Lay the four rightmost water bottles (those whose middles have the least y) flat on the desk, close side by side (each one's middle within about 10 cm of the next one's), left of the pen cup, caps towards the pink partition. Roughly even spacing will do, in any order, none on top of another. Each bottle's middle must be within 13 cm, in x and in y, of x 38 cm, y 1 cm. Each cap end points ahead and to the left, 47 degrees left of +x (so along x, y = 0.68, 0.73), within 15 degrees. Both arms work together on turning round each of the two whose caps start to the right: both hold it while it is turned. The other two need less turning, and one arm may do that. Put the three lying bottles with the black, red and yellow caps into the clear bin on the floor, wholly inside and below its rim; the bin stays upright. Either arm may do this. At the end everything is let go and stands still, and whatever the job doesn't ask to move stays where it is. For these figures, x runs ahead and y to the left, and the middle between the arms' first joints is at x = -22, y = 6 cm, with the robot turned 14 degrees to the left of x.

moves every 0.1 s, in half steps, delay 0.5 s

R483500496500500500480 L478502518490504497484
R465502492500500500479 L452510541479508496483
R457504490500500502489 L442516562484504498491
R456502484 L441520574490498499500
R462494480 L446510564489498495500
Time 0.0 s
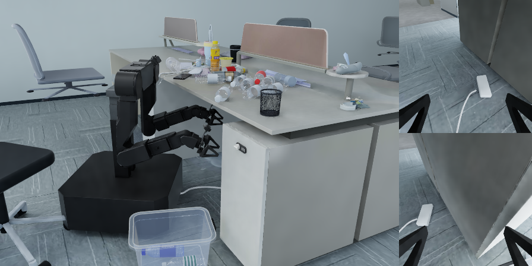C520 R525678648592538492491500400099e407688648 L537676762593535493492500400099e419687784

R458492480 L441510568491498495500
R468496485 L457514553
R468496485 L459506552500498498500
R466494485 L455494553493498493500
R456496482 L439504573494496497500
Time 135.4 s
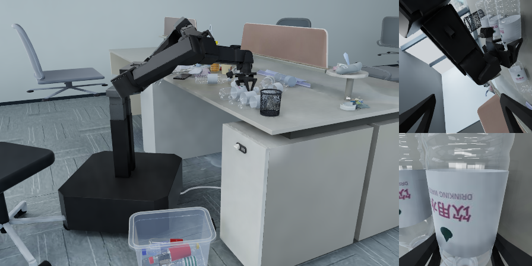C520 R559611670507596475456526586053e487547646 L521558701564518426524587543084e471535810

L502504502
L502504500
L502504500
hold
hold
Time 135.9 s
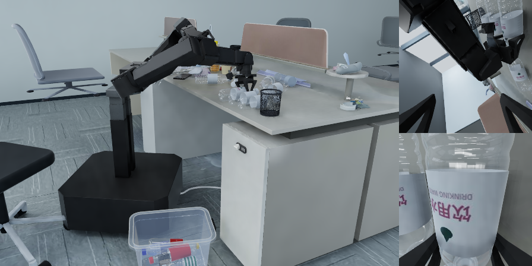C520 R559612670506597476456524586053e487548645 L522557702565518426525587543084e471535811

hold
R500500500498500500518
R500500500500500500518
R500500500500500500513
hold
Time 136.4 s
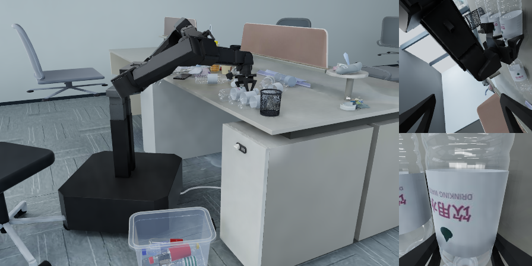C520 R559612670506597476456524586053e487548645 L522558702565518426524587543084e471535811

R497472506505498491500 L496492502498506498500
R493442513508496483500 L494484505498512496500
R489416515510494479500 L495478511496512496500
R493430513508496483500 L497480506496506496500
R489440513511500489500 L496482502496504496500
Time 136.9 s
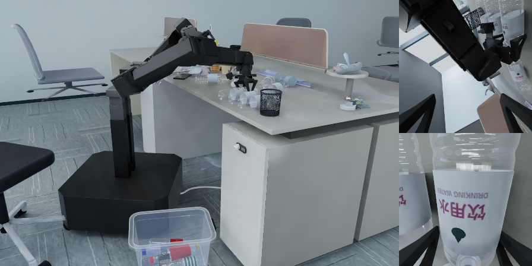C520 R559612670506597476456524586069e486547644 L522558702565518426524587543084e471536812

R483442514515502490500 L490482497498508496500
R482422516519502488500 L490478501498510496500
R487434509513500489500 L494480503496506496500
R487444511519504490500 L494476503496506496500
R482452516529508493500 L490476499498512496500
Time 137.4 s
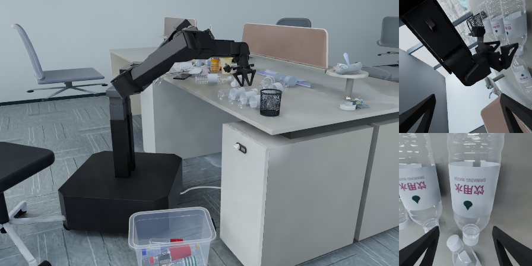C520 R558600673518597483458523588069e481542640 L521556703560516421529587540084e470537815

R480452516536512494500 L492470501495512494500
R480452516536514494500e467482469 L494468503493512495500
R482466518534514497500e471486477 L492472501495512494500
R483476512530516499500 L494470501495512494500
R487488507530520503500 L492468499495514494500
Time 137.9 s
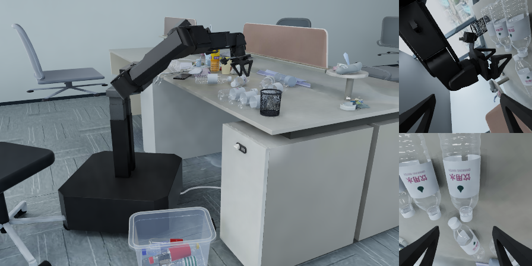C520 R555588676524597500463509593069e476538635 L520554703553516417534586538084e470539816

R487490509530520503500 L494468501495512494500
R490500517528520503500 L494468501495512494500
R488508519529522505500 L492468501497514494500
R490508519527522505500 L492468501497514494500
R492506519527522505500 L492466503495514494500
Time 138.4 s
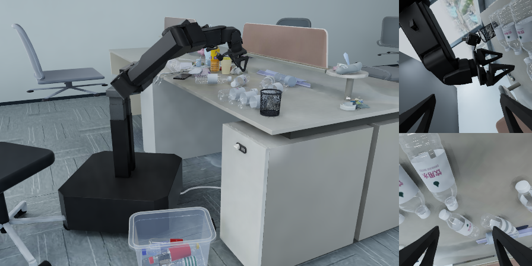C520 R552580679529592525480480596069e471538628 L519549704544512411541585532084e469540818

R494504519525526506500 L490466503495516494500
R494506519523526506500 L490468503495514494500
R496504521521526506500 L490466503495514494500
R500504520521528506500 L488466503497516492500
R506504517519530506500 L488466505497516492500
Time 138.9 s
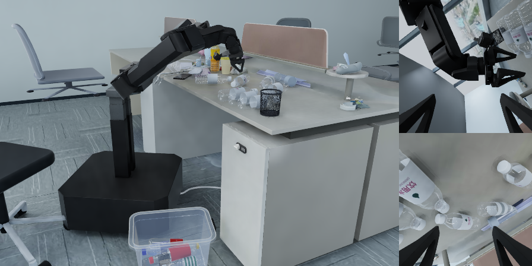C520 R551580683534584541502455590069e471542622 L517545704533511406548584526084e470542819

R510502517519530508500 L488466505495516494500
R518500516517530508500 L488468505495516494500
R528496515515532507500 L488470505497516494500
R532496521513534509500 L488474503497518492500
R535496525513532509500 L488474501497518492500
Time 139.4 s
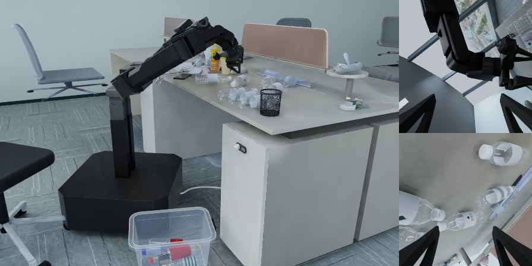C520 R552582687543578545528441575069e474547619 L515540704519510402555582519084e471543820

R540496518513534509500 L490482499499518494500
R543498512511536509500e514486541 L489484495499518494500
R545502509509536509500e513480545 L487484493499518494500
R546510501503538510500 L485488489499518494500
R545500503505538506500 L483488488499518494500
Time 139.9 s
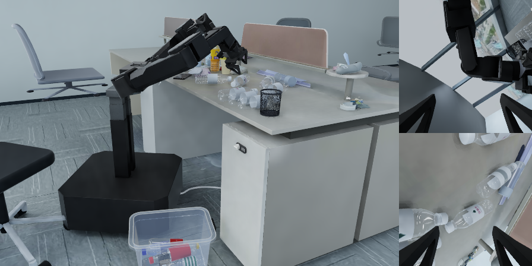C520 R557582689551576540552435556069e479553621 L512536706504509400560579509084e472544820

R545500503503540506500 L485490489501518494500
R539502506503538506500 L485490489501518494500
R539504508501538506500 L485488489500516496500
R537506508501538506500 L485490489500516496500
R537506508503538506500 L483490490499516494500
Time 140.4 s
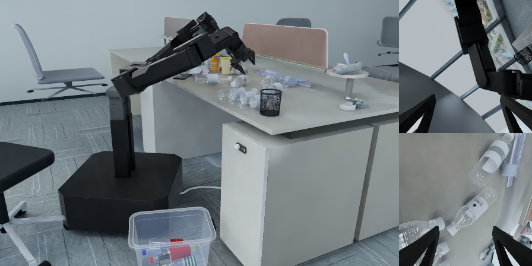C520 R566584690556577531571436528069e484552629 L511534707490509401564577501084e475546819

R533510511503536506500 L483490490499516494500
R533516507501536506500 L483490490500516496500
R531524509503536510500 L483490490500514496500
R529526509503538510500e525522548 L483492490500514496500
R527524507501538508500e523522548 L481490490500516496500
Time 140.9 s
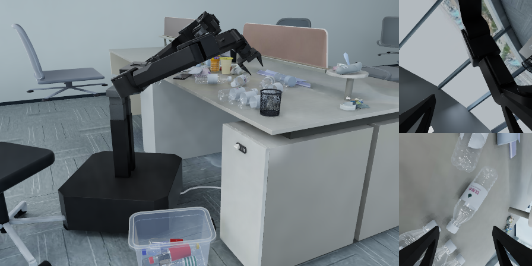C520 R574585691560579515580440499069e487551638 L509534707478511403566575494084e478547817

R521522512505532508500 L483490490500516496500
R514510515504520504500 L487490489500510498500
R511506513502520502500 L487490491498508498500
R509508509502522504500 L483490492498510496500
R509514513503522506500 L483492490500512496500
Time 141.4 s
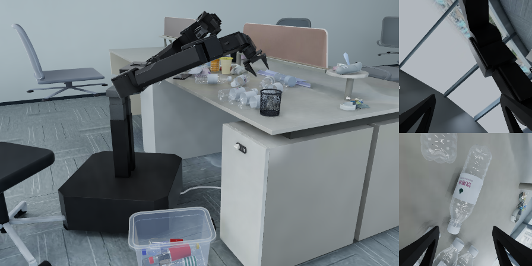C520 R582589690556582496578445470069e491553647 L507534707467514406568572487084e480547815

R510518515501524506500e506500554 L483492490500512498500
R509516511501528506500e506500558 L485490489500512498500
R508510503494526503500 L485490491498510498500
R505500508500512500500 L487488489498506498500
R503502506 L487490491
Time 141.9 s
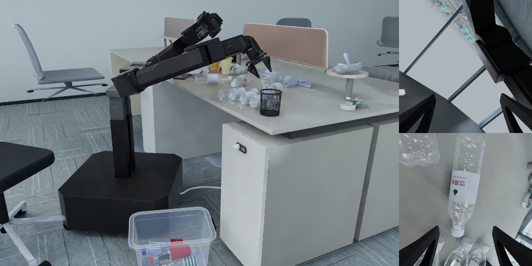C520 R584591690552584487572449453069e494556654 L505534707462515409568571483084e482548813

R500502504 L487490491
R500502504 L487490491
R500502504 L487490491
R500502504 L489492493
R501502506 L494494497
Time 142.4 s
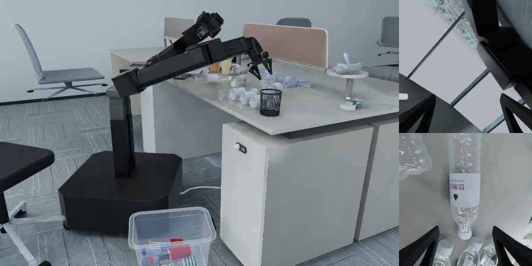C520 R585593691548586481565451442069e495557660 L505534707458517411569570481084e483548812

R501500508 L496496498
R501500506 L498496500
hold
hold
hold
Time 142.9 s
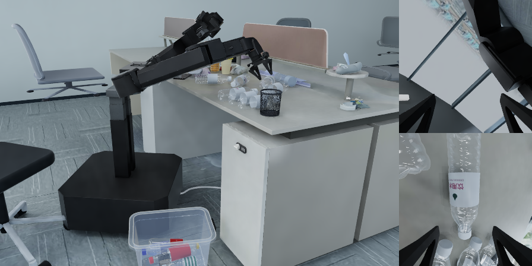C520 R585594691547586481565451442069e495557661 L504534706457516411569570480084e483547811

hold
R509526485498502504500
R517550474497504506500
R518552476499504506500
R516546484496504504500
R515530488
R515526490496502500500
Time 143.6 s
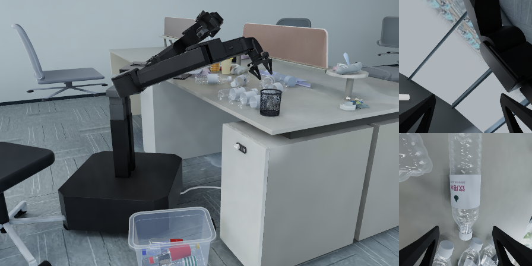C520 R586594691547586480566451442069e496558662 L504533706457516411568570480084e483547811

R509522489e504510518
R509520489
R507514493496502500500
R507514493
R508518495
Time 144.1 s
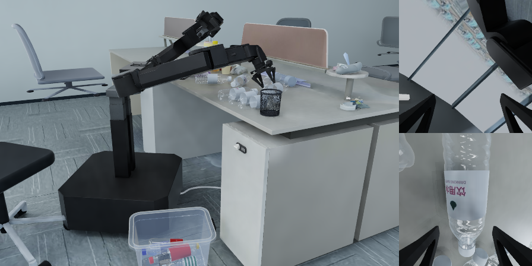C520 R589605687542588479567454441069e498563665 L504533706457516411568570480084e483547811

R506516495
R507514493
R508514495496500500500
R506512495e502510522
R504506498
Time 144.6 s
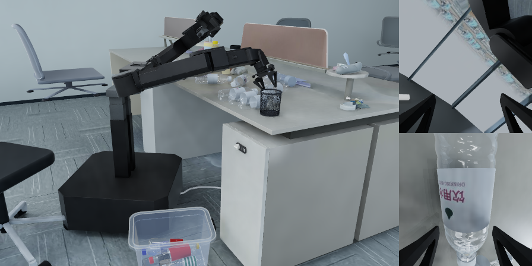C520 R591609686541588477566454441069e499565668 L504533706457516411568570480084e483547811

hold
hold
hold
R500498498498500500474
R500498498498500500474
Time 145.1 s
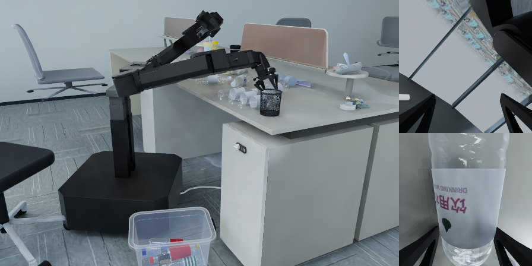C520 R592612684541588476566454441069e500567670 L504533706457516411568570480084e483547811

R502498500500500500485
R500500502500500500489
R500500502500502500489
R498502502500500500489
R498502504
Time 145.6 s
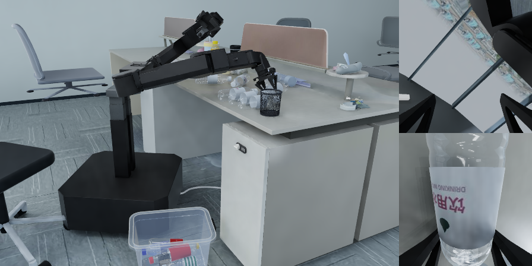C520 R592612684541588476566453441054e500567670 L504533706457516411568570480084e483547811

hold
hold
hold
hold
hold
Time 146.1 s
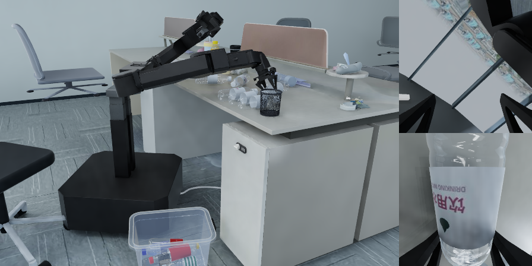C520 R592611684541588475565453440054e499567671 L504533706457516411568570480084e483547811

hold
hold
hold
R492470505 L515504507501498492500
R485442512502498498490 L531508511502496482500
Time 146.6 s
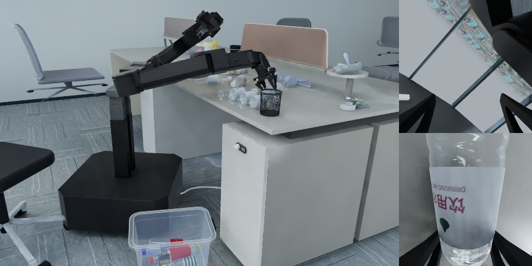C520 R592612685541588476566453441054e499566670 L504533706457516411568570480084e483547811

R484420518504496496490 L546510513504492478500
R477410508507494491490 L542510514504494479500
R473416495509492487490 L538514516504494481500
R465426488509488489490 L538518514504494483500
R452438487507486489490 L538522518505494485500
R441448494505484489490 L538526520505494485500
R441460492503484494490 L536528520505494487500
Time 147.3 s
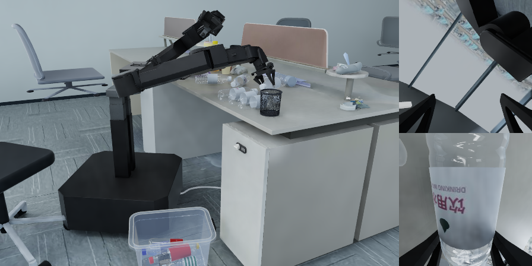C520 R589601688543587476565451442054e496561666 L508533709461523411578559481084e484547811

R438468486501486494490e451454433 L534530521505496489500
R432474483501488492490e447454431 L535530525505496489500
R423476474497490492490 L537532526505494489500
R424486470499490494490 L535534529505494489500
R423498472498490496490 L533534529505496491500
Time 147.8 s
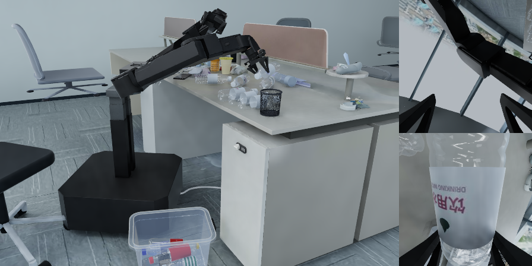C520 R579588683553584484566448446054e488548648 L513535712466531411587546483084e484548811

R423498474497492494490 L533536529505498491500
R450494483497494494490 L528528519504496496500
R448498483497494494490 L528532517504496498500
R440500482497496494490e454482463 L526538519505500493500
R423500474495494494490e439480452 L528544521505500493500
